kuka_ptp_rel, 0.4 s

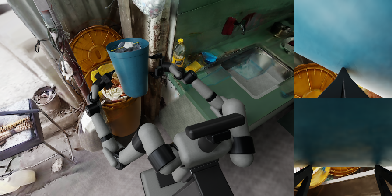R joints -18 27 -22 -121 -25 -1 -38, 589 46 243, 56 82 -15, 45 -14 88, 89. L joints -2 29 26 -110 17 -11 -68, 586 253 254, 61 -79 1, -62 -49 -61, 0. Torso joints 709. Base. Camera -112 254 991, 53 -15 -83, -28 -96 -1

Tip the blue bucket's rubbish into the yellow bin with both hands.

R: PTP_REL {A1 -2.21, A2 -3.47, A3 -0.40, A4 0.08, A5 10.89, A6 12.17, A7 -9.06}
R: GRIP(88.4)
L: PTP_REL {A1 -0.43, A2 1.88, A3 0.41, A4 -0.94, A5 -0.15, A6 -1.52, A7 -1.80}
SET_base({forward 0.0, left 0.0, turn_left 0.14})
